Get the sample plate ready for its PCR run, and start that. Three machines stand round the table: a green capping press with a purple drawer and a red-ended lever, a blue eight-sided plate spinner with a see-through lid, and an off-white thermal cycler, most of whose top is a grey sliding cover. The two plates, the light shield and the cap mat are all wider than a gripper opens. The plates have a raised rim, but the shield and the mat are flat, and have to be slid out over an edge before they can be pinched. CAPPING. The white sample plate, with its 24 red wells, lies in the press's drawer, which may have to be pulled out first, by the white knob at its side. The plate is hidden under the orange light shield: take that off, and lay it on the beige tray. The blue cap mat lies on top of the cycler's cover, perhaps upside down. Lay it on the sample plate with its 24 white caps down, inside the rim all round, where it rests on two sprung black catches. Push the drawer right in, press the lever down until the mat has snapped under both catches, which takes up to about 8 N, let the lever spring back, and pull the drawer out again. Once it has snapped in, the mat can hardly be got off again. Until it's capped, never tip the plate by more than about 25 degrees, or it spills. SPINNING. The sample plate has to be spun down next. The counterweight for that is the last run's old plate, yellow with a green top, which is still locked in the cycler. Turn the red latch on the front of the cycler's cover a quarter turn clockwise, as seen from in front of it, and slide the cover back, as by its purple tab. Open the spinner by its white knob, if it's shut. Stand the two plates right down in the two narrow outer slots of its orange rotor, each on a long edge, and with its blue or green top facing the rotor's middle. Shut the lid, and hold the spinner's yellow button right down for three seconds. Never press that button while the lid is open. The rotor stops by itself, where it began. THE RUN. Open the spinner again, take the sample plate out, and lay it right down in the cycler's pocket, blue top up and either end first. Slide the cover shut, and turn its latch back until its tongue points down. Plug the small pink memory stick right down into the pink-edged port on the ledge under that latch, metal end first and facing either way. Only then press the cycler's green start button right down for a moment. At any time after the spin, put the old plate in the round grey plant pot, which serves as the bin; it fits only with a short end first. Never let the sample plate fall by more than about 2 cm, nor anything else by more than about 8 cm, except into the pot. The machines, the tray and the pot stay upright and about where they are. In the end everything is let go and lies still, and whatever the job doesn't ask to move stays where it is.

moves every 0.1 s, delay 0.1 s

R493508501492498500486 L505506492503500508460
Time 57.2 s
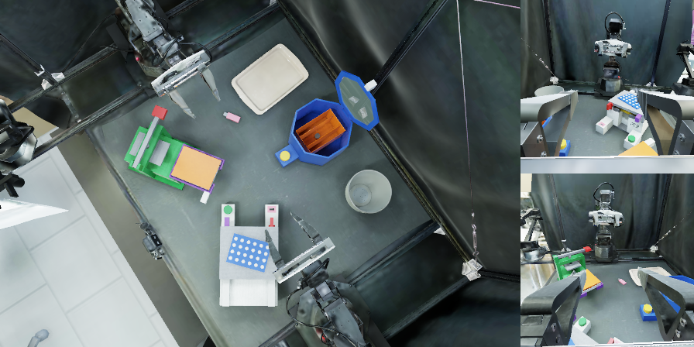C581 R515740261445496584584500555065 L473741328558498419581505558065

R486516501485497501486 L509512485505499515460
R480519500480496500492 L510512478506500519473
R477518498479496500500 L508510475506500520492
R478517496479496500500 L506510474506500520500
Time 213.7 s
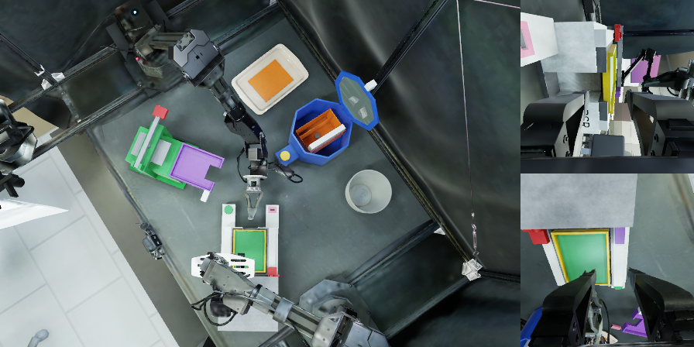C581 R486779237511599505401511505039 L499796264500510401502599510039

R513476524513501481500 L496502480
R513476524513501480500 L496501480
R514477523513502480500 L495501480
R515476523513502480500 L495500483
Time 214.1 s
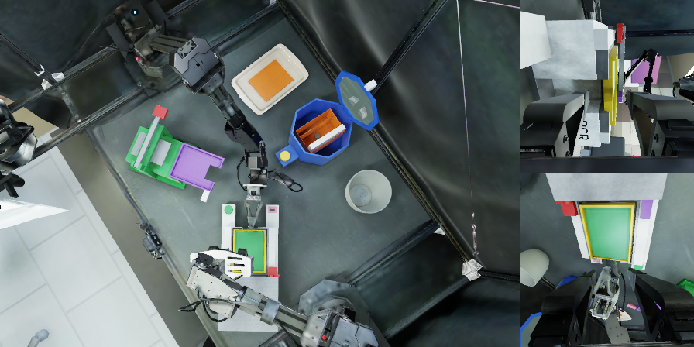C581 R491773242532594515405531508039 L499796259500510401502599510039

R515476523513502480500 L496498485
R514476524513502480500 L495498490
R514475524513502480500 L496498494
R514475523513502481500 L496498496500501501461
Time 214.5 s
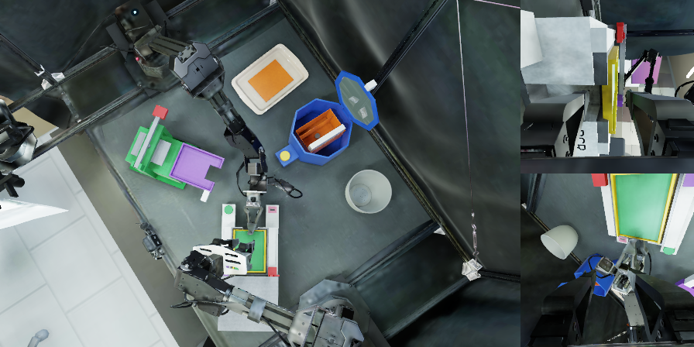C581 R497765248554580526416552516039 L499797254499510401502599510039

R515475522513501480500 L496498497500501501460
R515474522513501480500 L496498497500501501475
R514474522512501480500 L495499498500501501491
R514474522512501479500 L495498498500501500491
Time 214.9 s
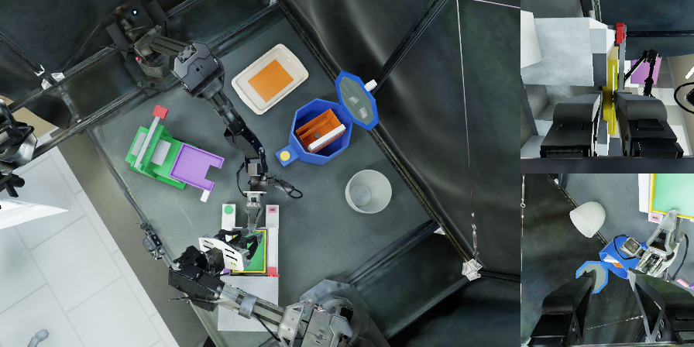C581 R503757255574557535433569527039 L499796254500510401501599510010

R515474523512501479500 L495499498500501500491
R511482517509501487500 L496499498
R506491511505501493500 L496499498
R504497507502501497500 L497494499
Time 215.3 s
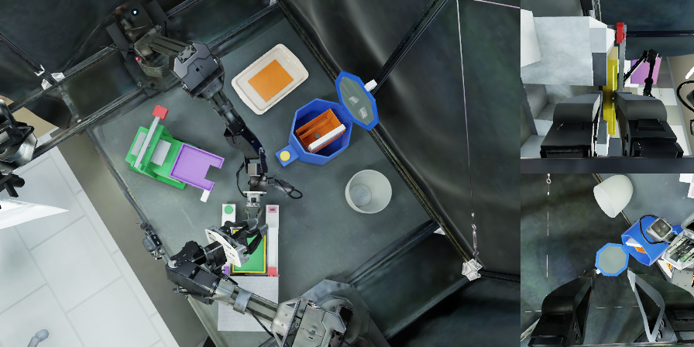C581 R507750259583539540447577535039 L499796254500510401501599510010

R503498506 L497489498
R503498506 L497481498
R503498506 L497476498
R502499504 L497476499
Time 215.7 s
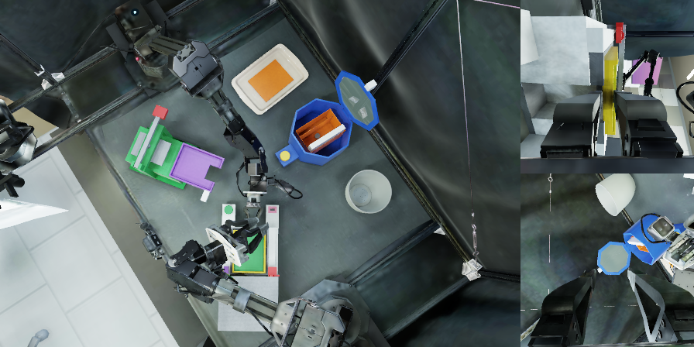C581 R508749260584537540448577537039 L499795254499511401500599511009

R501499502 L497478499
L498478500
L499479501
L503480503
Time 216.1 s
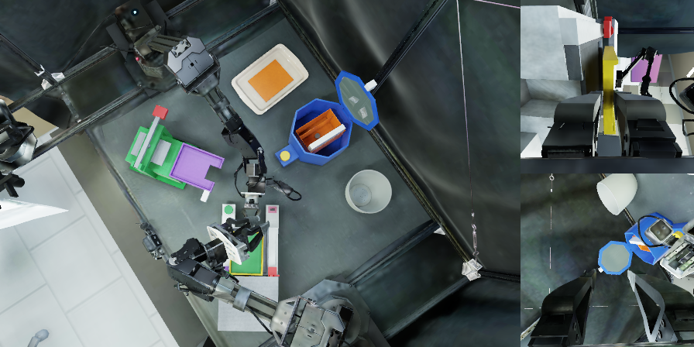C581 R508749261584536540449578537039 L497790253498511401501599511009

L505481504
L504482504
L504482504
L504485504
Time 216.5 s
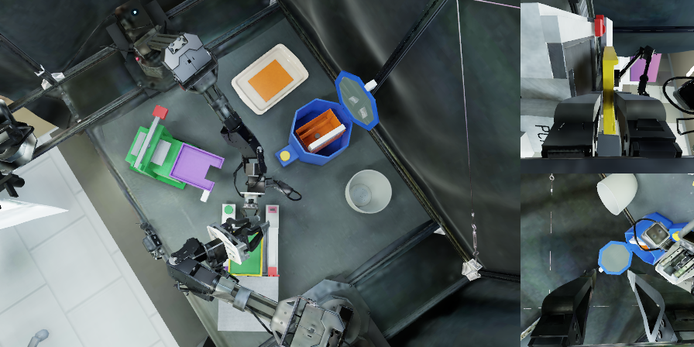C581 R508749261584536540449578537039 L497787252498511401501599511009

L504489504
L505491504
L504491504
L505491504
L505491504
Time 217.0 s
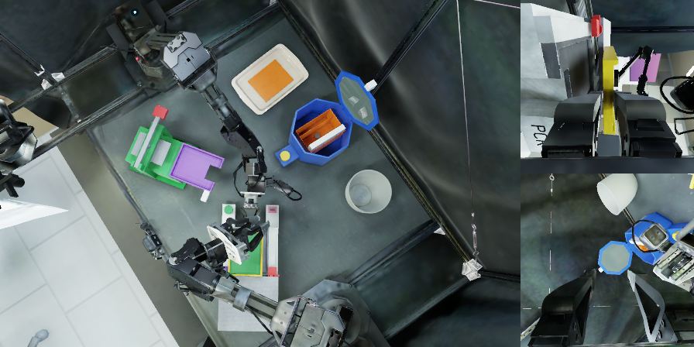C581 R508749261584536540449578537039 L497786252498511401501599511009

L504492503
L503495503
L503497502
L503499502
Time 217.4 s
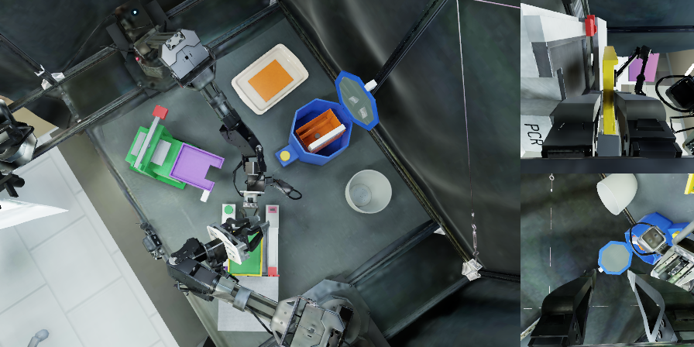C581 R508749261584536540449578537039 L497784253498511401501599510009

L503499501
L503499501
hold
hold
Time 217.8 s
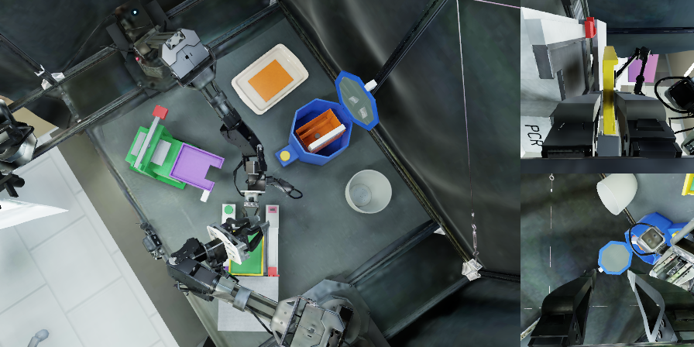C581 R508749261584536540449578537039 L497784253498510401501599510009

hold
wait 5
L506492511502500503492
L511484523504500506492
L516479531506500507492
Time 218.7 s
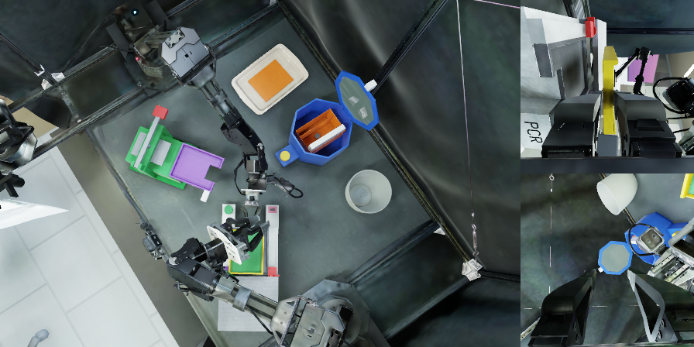C581 R508749261584536540449578537039 L497783254498511401499599511009

L514486524505499504492
L512489524505500504492
L511489526506500506492
L512485530507501507492
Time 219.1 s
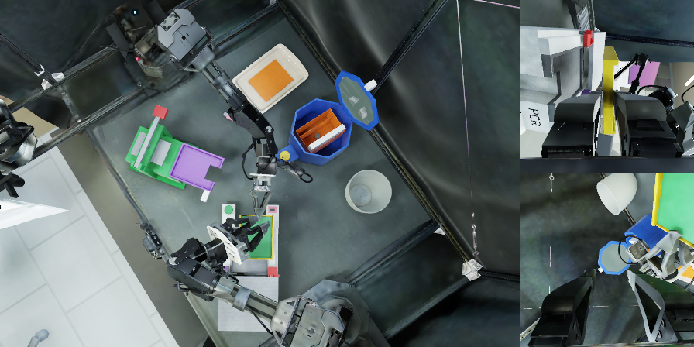C581 R508749261584536540449578537039 L503777263498516401491598516009

L512489524505500505492
R495506513 L513491525505500505492
R489512526 L513490526506500506492
R487515535 L515486531506501507492
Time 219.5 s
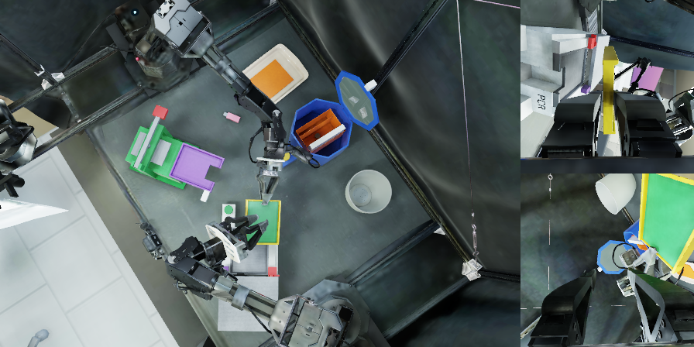C581 R507750263584536540449578537039 L508772274496523403481595524009

R491511527 L515488524504500504492
R491510527 L516490524504500504492
R488512531 L516492527506500506492
R487514534 L517491529506501507492
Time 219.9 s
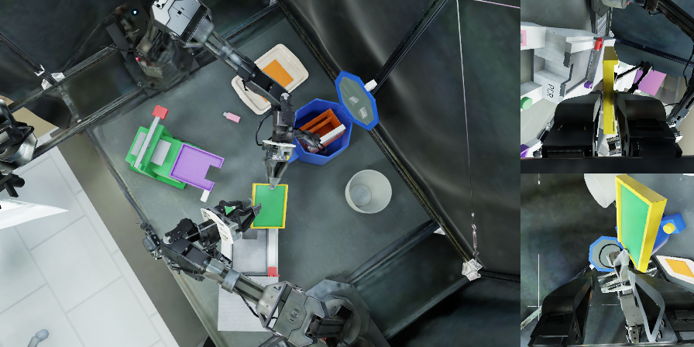C581 R503755273584536540449578537039 L512769284493529405472591530009

R491509527 L517492524504500504492
R500507519 L515494520504500503492
R506506513 L512496517504500503492
R508504511 L511496515503500503492
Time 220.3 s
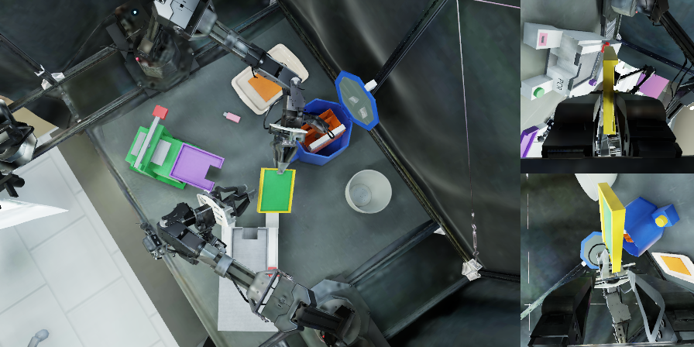C581 R500759282584536540449578537039 L517767293490535407465587536009

R510504510 L511496513502499502492
R509503507 L511497511502499502492
R507503506 L508498508
R506502505 L508499507501500501492
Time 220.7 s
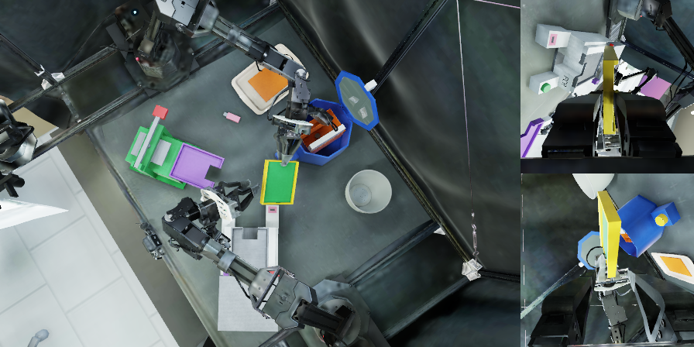C581 R503761285584536540449578537039 L520766298489538408462584539009

R507502505 L508499506501500502492
R507501505 L508500505
R507501505 L508501506501499502492
R506500503 L507502503
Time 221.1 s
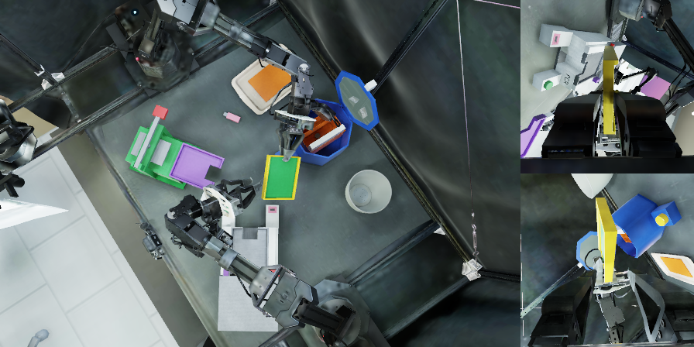C581 R504762286584536540449578537039 L521765301488539408461583540009

R504499502 L506503501
R503499501 L505503499
R503499501 L505503498
R503498501 L505504498
R503498501 L505503498
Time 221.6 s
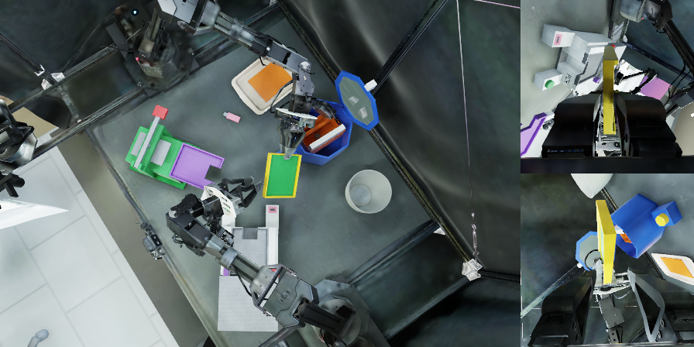C581 R504762287584536540449578537039 L521764302488539409460582540009

R502499500 L504504498
L503504499
R501498500 L502503499
R501498500 L501502499
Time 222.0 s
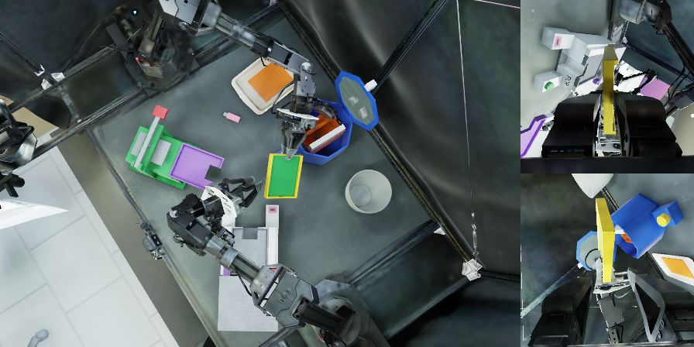C581 R505762287584535540450578537039 L522765302488539409460582540009

R501498500
R501498500
R500498499
hold
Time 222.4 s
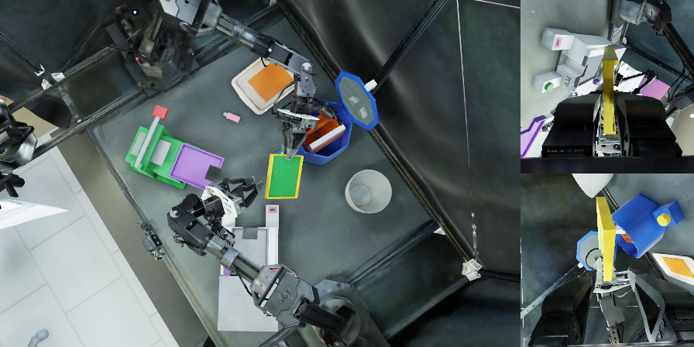C581 R505762287584535540450578537039 L522765302489539409459582540009

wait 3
R507503503
R512505506
R514505508
R513504507
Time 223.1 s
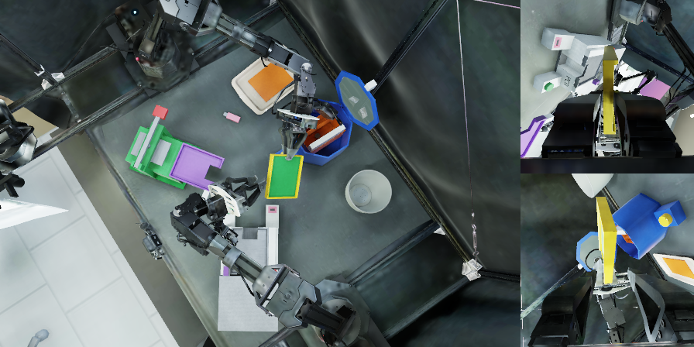C581 R507763288584536540449578537039 L522765302489539409459582540009

R510504505
R506503503
R506503503
R506503503
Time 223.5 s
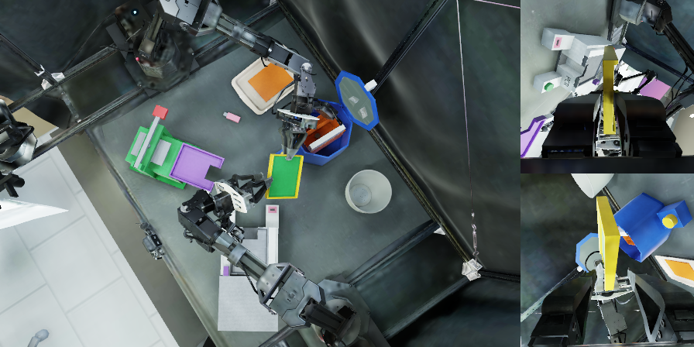C581 R511764290584536540449578537039 L523765302489539409459582540009

R507503504
R507503504
R505502503
R502502501
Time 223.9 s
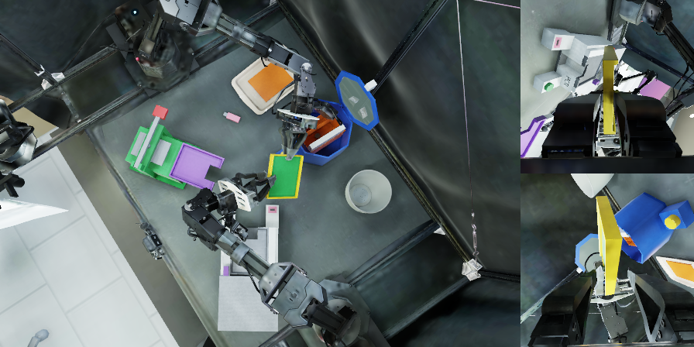C581 R513765291584536540449578537039 L523765302489539409459582540009

hold
hold
R499500500499500499461
R499501500499500499461
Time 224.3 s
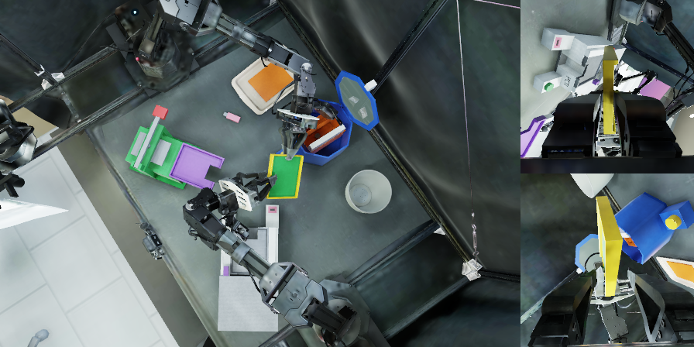C581 R514765291584536540449578537032 L523765302489539409459582540009

R499500500500500499475
R499501501500500500486
R499501501500500500486
R499501501499500499486
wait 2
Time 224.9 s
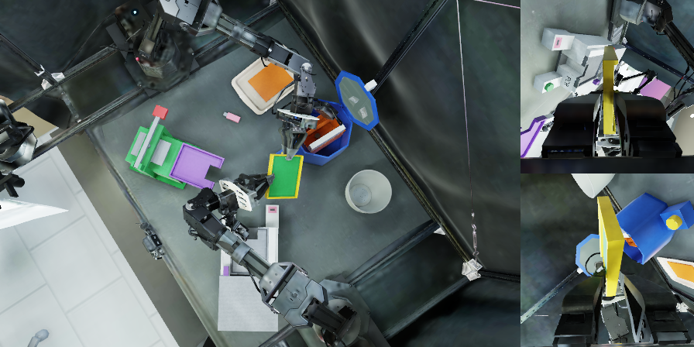C581 R514765291585535540450578538015 L522765302489539409460582540009

hold
hold
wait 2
L500500500500500500528
L500500500500500500528
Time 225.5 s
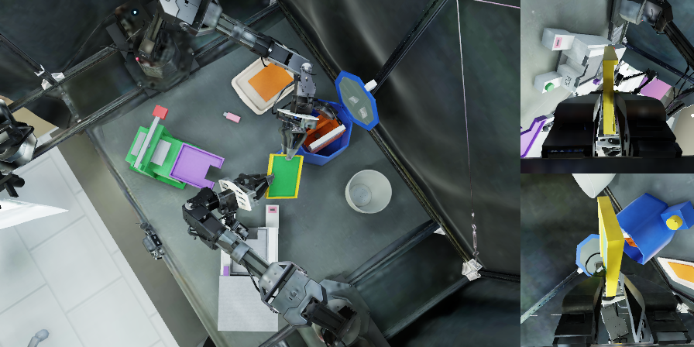C581 R513765291585535539450579537015 L522765302488539409460582540012

L500500501501500500521
R501498499
R501498499
hold
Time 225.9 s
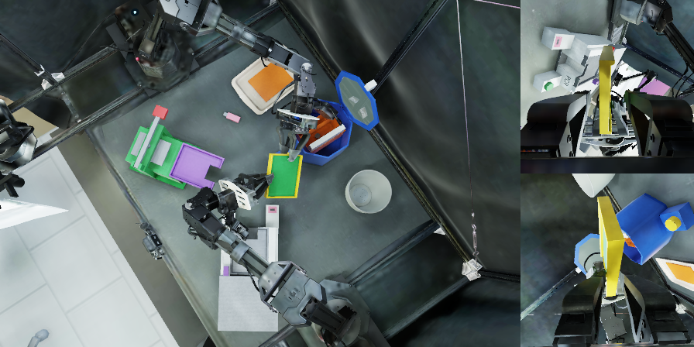C581 R513765291585535540451579536015 L522765302488539409459582540036

hold
L501496507
L502492514
L503486526
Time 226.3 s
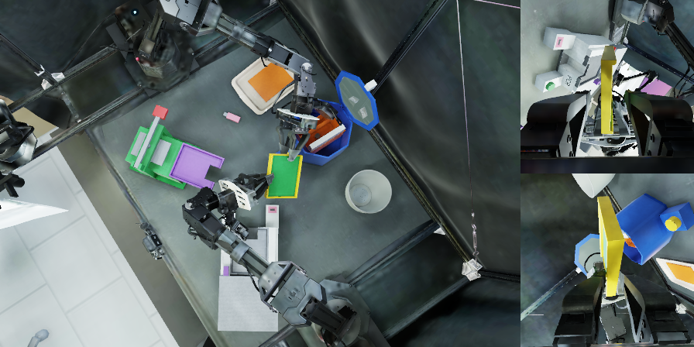C581 R513765291585535540451579536015 L522766303488540409459582541036

L505479536499500498500
R505495506502502506490 L502472538497501495500
R510493513503505510490 L498469535496501493500
R514490518504506513490 L495467532496502492500
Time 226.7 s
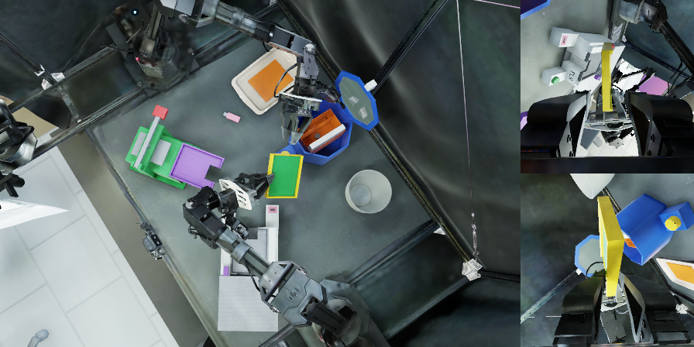C581 R514765292584537539449577538015 L524760313488538408461583540036

R514490519504506514490 L492468531496503492500
R512490518504506514490 L491470531496503492500
R511490517504506514490 L491470532496503491500
R507492512503504510490 L493478524497502494500
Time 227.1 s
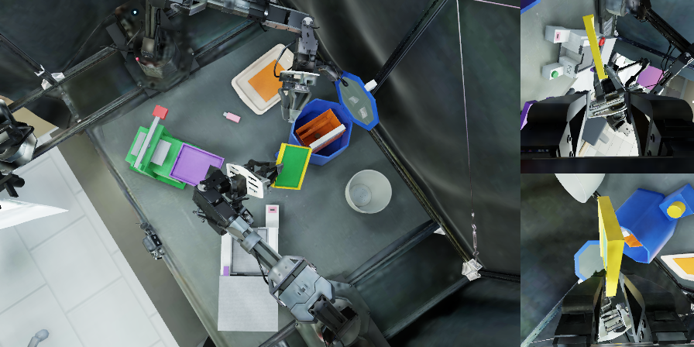C581 R519763297582547534442568545015 L522750323489535407470588537036

R508492513503504510490 L493478523497502493500
R508492515504504511490 L492474525496503492500
R510491517504505513490 L492469530495503490500
R509492513503504510490 L495476523496501492500
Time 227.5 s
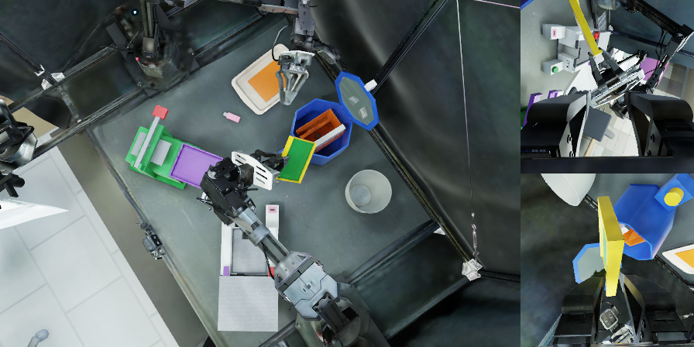C581 R523761303577557530437558551015 L520741333488533406479592534036

R508493514503504510490 L494476523496502492500
R507493515504504512490 L492473525495503490500
R509493517504505513490 L490469530494503488500
R508494514503504510490 L493477524495502491500
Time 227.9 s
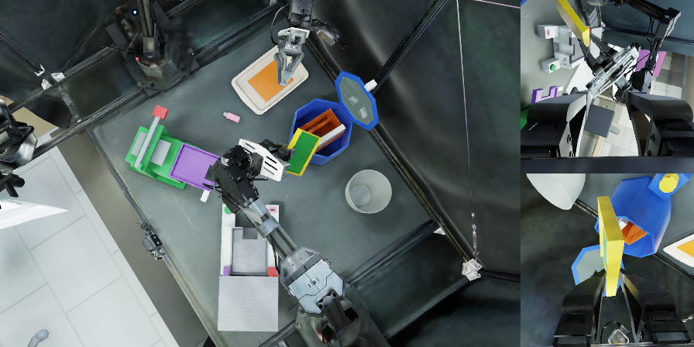C581 R526759307572564528434550556015 L518734340488530405488594531036

R509495515504505511490 L491478523495503490500
R509496518504505513490 L488477526494504487500
R510497519504505513490 L487475527493504486500
R514499523504507516490 L483479527491504484500
